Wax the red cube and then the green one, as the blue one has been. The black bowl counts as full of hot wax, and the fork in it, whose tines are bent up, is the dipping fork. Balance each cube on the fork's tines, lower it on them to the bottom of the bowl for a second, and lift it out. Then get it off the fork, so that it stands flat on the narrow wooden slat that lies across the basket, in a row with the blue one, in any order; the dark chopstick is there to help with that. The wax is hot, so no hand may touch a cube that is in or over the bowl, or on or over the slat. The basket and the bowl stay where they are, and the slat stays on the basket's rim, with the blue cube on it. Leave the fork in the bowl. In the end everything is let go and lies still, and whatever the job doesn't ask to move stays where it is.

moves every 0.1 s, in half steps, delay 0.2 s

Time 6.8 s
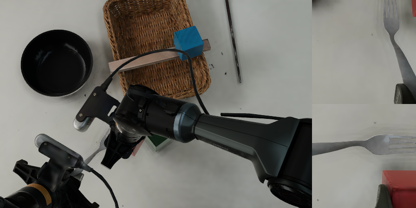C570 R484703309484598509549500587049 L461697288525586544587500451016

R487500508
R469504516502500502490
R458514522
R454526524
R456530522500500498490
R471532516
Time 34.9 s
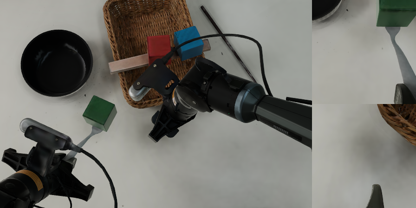C570 R514701323487599510567501574054 L457686297521584549593499463016

R637532560488522488488 L440500606498468502490
R635538560487522490483 L442506605500472500490
R634546562487524490489 L443510603502474500490
R625546559489522492488 L453518586502480500490
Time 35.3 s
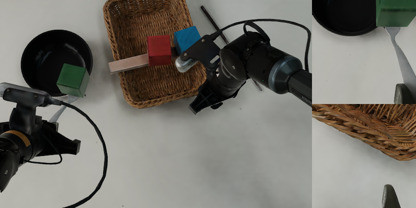C570 R537704335495600507577500564033 L446686313511586551598499482016

R613540557491520493493 L463524571502484500490
R587530543493514495495 L477524545502490500490
R564524532494510497500 L485522530
R534514513 L493512517
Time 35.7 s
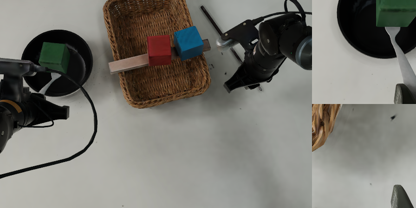C570 R556711345499600502585500552022 L440690325505586551600499492016

R514508504 L496504514
R504504499 L499500510
R501504496 L499500508
R501504496 L499500508
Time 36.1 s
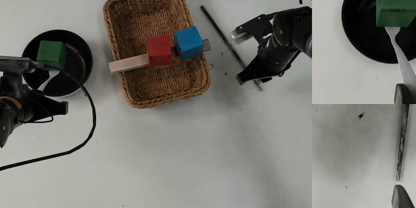C570 R560712347500600501587500550021 L439692326505586551600499493016

R501504496 L499500508
R501504496 L499498506
R500504498 L499498506
hold
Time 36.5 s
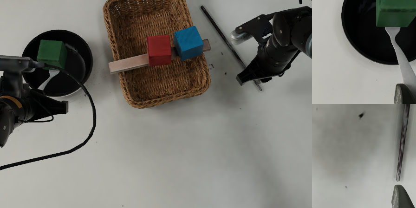C570 R560713347500600501586500551021 L439692326505585552600499493016

hold
hold
hold
R498508502 L500508500
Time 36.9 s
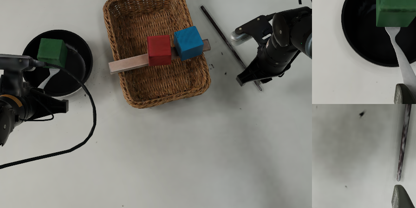C570 R560713347500600501586500551021 L439692327505585552600499492016

R497516504 L500518500
R494534511 L500538500
R491550517 L499558496500500500490
R489552521 L499564492
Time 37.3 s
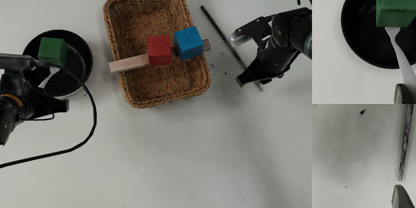C570 R560715346500600499586500551021 L439693328505585553600499492016

R489548521 L499560492
R492536515 L499544494
R492528511 L499534494
R495518509 L499524494
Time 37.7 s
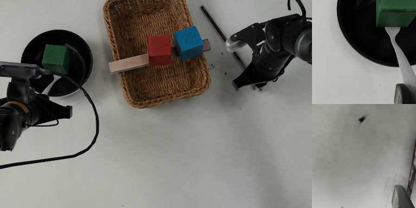C570 R560724348500600498586501551021 L439703328505585553600500491016

R495512505 L499520492
R495508503 L501514492
R495506503 L499510490
R495506503 L499508490
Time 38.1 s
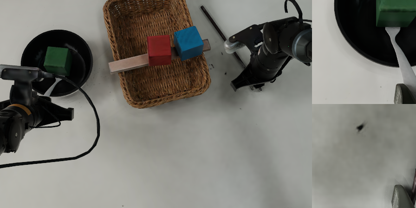C570 R560726349500600499586501551021 L439705328505584554600500491016

R495506503 L499508490
R495506503 L499506490
R495506503 L499506490
R495506503 L499506492
R495506503 L501504496
R495506503
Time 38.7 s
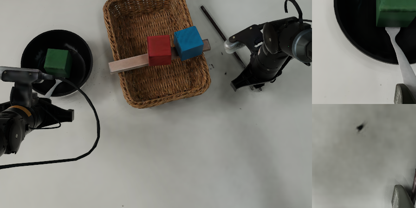C570 R560726349500600499586501551021 L439706327505585553600499492016

R495506503
R495506503
R498502502502500500479
R500500500500500500479
R500500498498500500492
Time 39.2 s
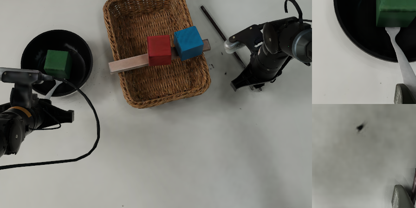C570 R560726349500600499586500551008 L439706327505585553600499492016

hold
R500492498
R500482500502498500500
R504452501506488503497
R508424501509480505497
R512390500517462509497 L500490500
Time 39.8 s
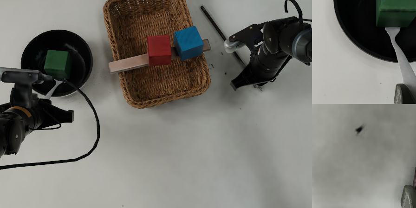C570 R560725349500600500585500553004 L439706327505585553600499492016

R515372494521450511497 L500480500502500500490
R510376485521436507497 L500456500
R503388480519428505497 L500432502
R496416473514424498497 L508408501502502500490
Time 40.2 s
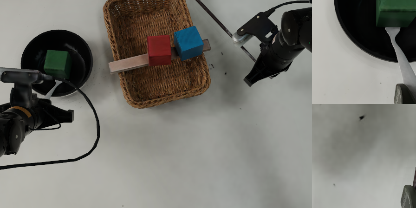C570 R562706350494599510569497572004 L439705326505585553600499493016

R490436468511422494497 L516396500502504500490
R482462473506422489497 L541400496500508500490
R475482478504422484497 L562410493500512500490
R463498493502430484497 L589432489498510502490
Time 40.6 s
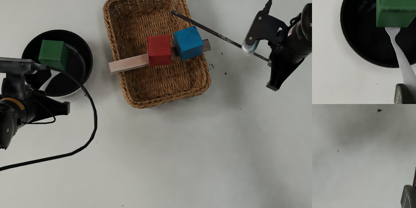C570 R561695347491599513534491594004 L441691327506584554600499492016

R458506508503438482497 L603450487498508502490
R461510517502456486497 L613468486498500502490
R465514517500470488497 L613480488498494500490
R478508509499484494497 L613492490496484499490
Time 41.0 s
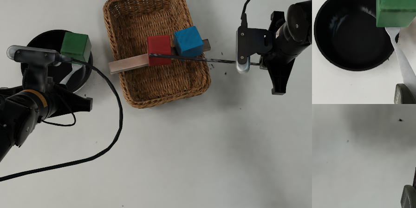C570 R555696347494599511499488599004 L457682326508585552599499486016

R489500504499492496497 L610496492496476501490
R496496499 L600496492498470502490
R498494500 L586494494500466502490
R496496497 L559494495501470504490
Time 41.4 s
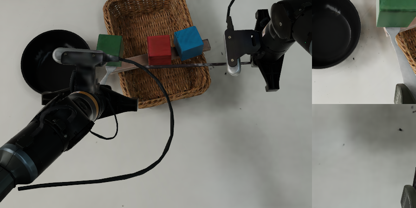C570 R553698349496599511493489599004 L477682324504586552600498496016

R496496497 L537492497501476504490
R498496498 L514492498501486504490
R500496500 L500492498501492504490
L496492499501496504490
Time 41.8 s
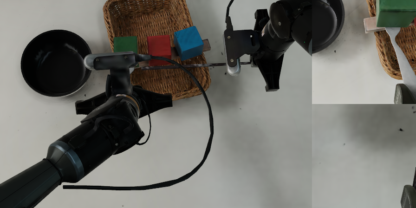C570 R552698348497599510492490599004 L486682324497585552599497510016

L494492499
L496492499
L496492499
L496494499
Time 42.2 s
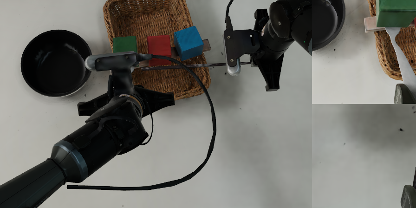C570 R552698348497599510492490599004 L485682324496585552599497511016

L498496500
hold
hold
hold
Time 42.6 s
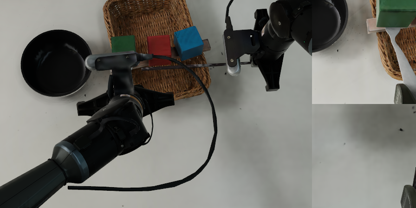C570 R552698348497599510492490599004 L485682324495585552599499511016

hold
L504502503498500500490
L507506505496500501490
R490500501 L513514508494500501490
R480502501 L515520508490500501490
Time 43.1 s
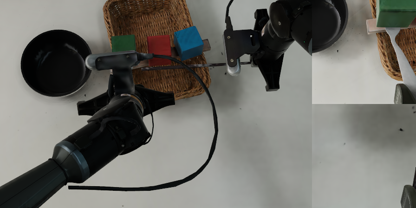C570 R552698348497599510492490599004 L486681324494585553599499512016

R455506502 L511522506490502499490
R435512501500502498497 L505520505490502499490
R433522502499502496497 L500514502494500499490
R441528505499502494497 L500508502
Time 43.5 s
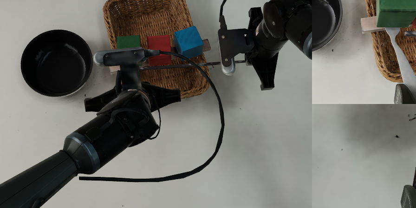C570 R547697349496599512490488599004 L488684325494587549599500511016

R463528507499504494497
R479528507499504496497
R493520505
R497512504
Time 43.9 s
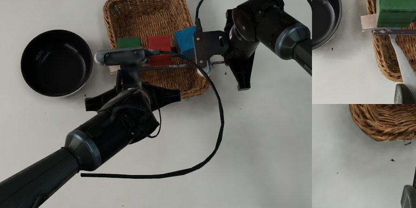C570 R539700350499599512489488599004 L488685326494587548599500511016

R500508502
R500508500
R500508500
R500508500
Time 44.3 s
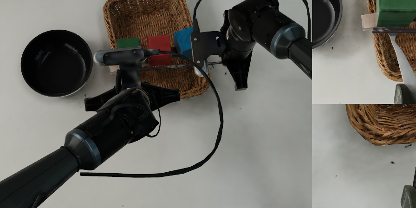C570 R538701350500599511489489599004 L487685326494588548599500512016

R500506500
R500504500
hold
hold
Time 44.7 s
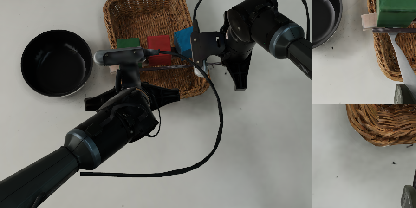C570 R539702350500599511490489599004 L487685326494588548599500512016

hold
L503498492
L504498484
L508500461
L509502439
L504496418500500498490
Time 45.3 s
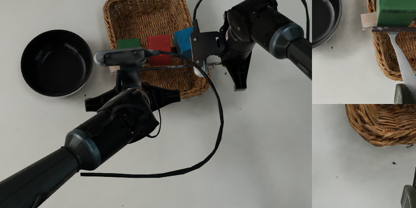C570 R538702350500599511491489599004 L488686324494588547599500511016

L497494407501502496490
L471488419501506492490
L448484438500508486490
R507500497 L418484466505512479490
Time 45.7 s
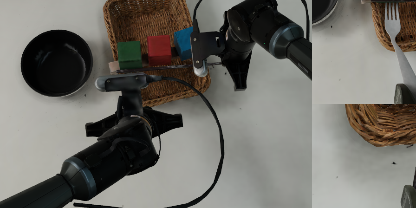C570 R538702350500599511490489599004 L488685310497588547600498510016

R513498494 L399488485508516475490
R525486479497504504497 L398500505512514475490
R531474466497508508497 L407508517516514476490
R536460463498520516497 L423524529519510483490
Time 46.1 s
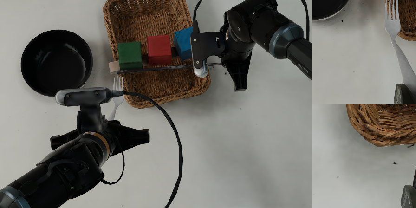C570 R539702349501600510491490599004 L472683308511586550599485503016

R534452461497532522497 L436536539522506487490
R528456474496548526497 L444548550525500494490
R522462489494562525497 L447558559526494500490
R519478505493570523497 L455560556522492503490
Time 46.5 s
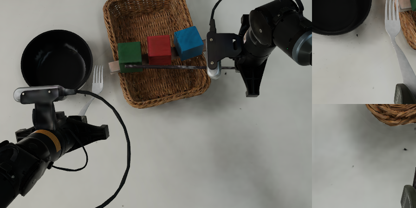C570 R545696344493599509506491599004 L460687314520579558597477498016

R512490504494550515497 L466548541515490508490
R512494512494552513497 L461552545516484514490
R511506520492558513497 L451562547517474525490
R514516526490572513497 L440572550515468535490
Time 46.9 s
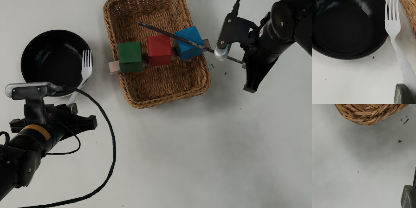C570 R547694346488599509537496593004 L454695323516572567598479499016

R512538530486576510497 L448568537511472534490
R508554531485578508497 L457560528508478531490
R504568531483578506497 L475544519505486519490
R502576531481578505497 L488532512503492510490
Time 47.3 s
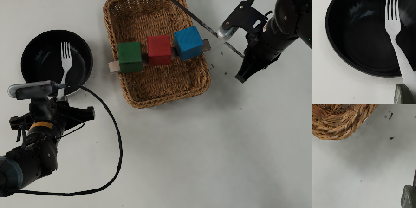C570 R550699349488599507570504572004 L446707330493569572599496513016

R502580529481576503497 L497522506
R500584526482574501497 L502516502
R499578522486566502497 L502510498
R499574518488556500497 L502506498
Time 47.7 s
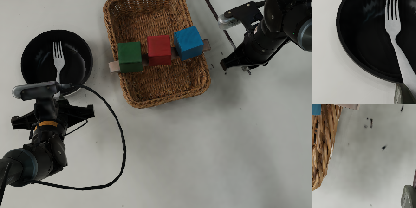C570 R550712353490599500593509537004 L444711332487568573599501516016

R500556514494538501497 L504502499502500500525
R500542512498526502497 L505502497502500500525
R501526510500514502497 L505496493500502500519
R499516508502508502497 L506492487
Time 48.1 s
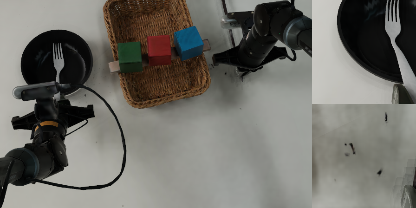C570 R550723354491600496599509513004 L444711332487567573599501517037

R499508506502504502517 L506476473
R501504504502504502517 L508464459
R502494502502504502512 L508460449
R502484502 L508462447
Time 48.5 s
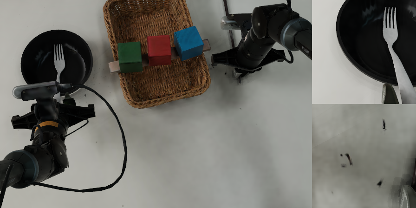C570 R550725355491600497599509511019 L445707331487566574599501516039

R504466499 L507472454
R507448495 L506482462
R509434491 L504494472
R512430486 L503502480
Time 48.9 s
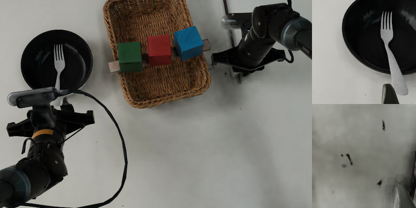C570 R549722355491600497599510510019 L446701325487565574599501517039

R512444486 L502506484
R513458484 L502506486
R510478485 L504506486
R508488489 L504506486
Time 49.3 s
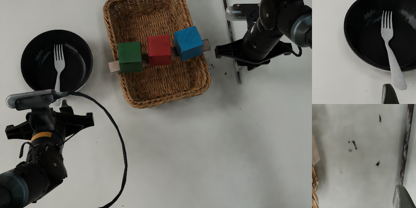C570 R550713354490599499599510510019 L446700324487566574599501517039

R507494491 L503504490
R507494493 L501504494
R507494493
R507494493
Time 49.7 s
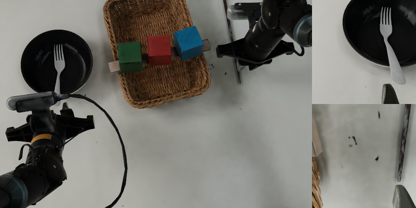C570 R550712353490599498599510510019 L446701323488567573599501516039

R505494495
R503496496
hold
hold
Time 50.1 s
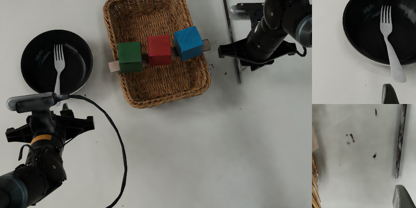C570 R551711353490599498599510509019 L446701323488567573599501516039

hold
hold
hold
hold
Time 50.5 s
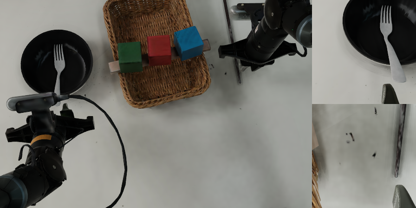C570 R551711353490599498599510509019 L446701323488567573599501516039

hold
hold
hold
hold
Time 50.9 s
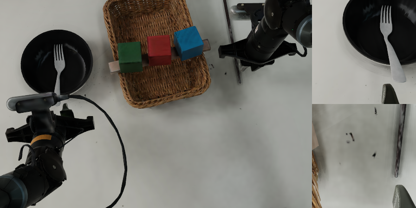C570 R551711353490599498599510509019 L446701323488567573599501516039

hold
hold
hold
hold
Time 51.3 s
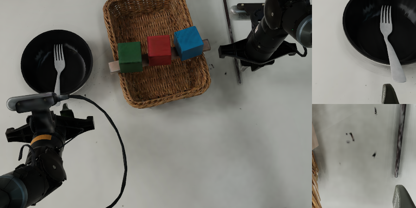C570 R551711353490599498599510509019 L446701323488567573599501516039

done
